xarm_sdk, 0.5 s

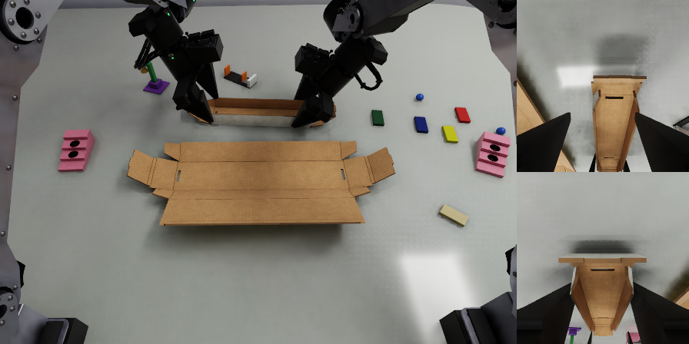R 426 -78 14, 4 52 -85, -100 8 0, 53. L 425 92 40, -4 -38 -92, 100 -7 -1, 70. Camera -88 8 471, 62 -1 -78, -2 -100 0
right.set_servo_cartesian([426.0, -77.9, 14.4, -179.7, 31.6, -94.4])
right.set_gripper_position(510)
left.set_servo_cartesian([425.4, 92.3, 40.3, -179.3, 22.4, 86.2])
left.set_gripper_position(674)

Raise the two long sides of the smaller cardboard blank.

right.set_servo_cartesian([425.5, -77.8, 14.5, -179.8, 31.6, -94.3])
right.set_gripper_position(433)
left.set_servo_cartesian([436.2, 109.7, 49.1, -180.6, 24.6, 85.9])
left.set_gripper_position(678)
